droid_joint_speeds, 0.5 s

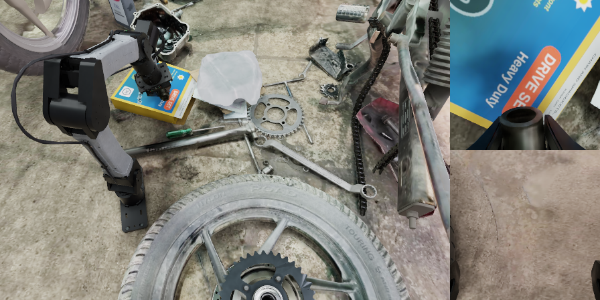R joints -14 76 99 -83 -6 -11, 273 -449 309, 49 -2 -87, -3 -100 1, 98. L joints 66 87 64 -49 4 -32, 143 695 107, 19 25 -95, 97 10 22, 30. Camera 184 6 779, 12 53 -84, 97 -24 -1

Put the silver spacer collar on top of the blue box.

[0.00, 0.00, 0.00, 0.00, 0.00, 0.00, 0.00, 0.03, 0.08, -0.17, 0.25, -0.02, -0.04, 1.00]
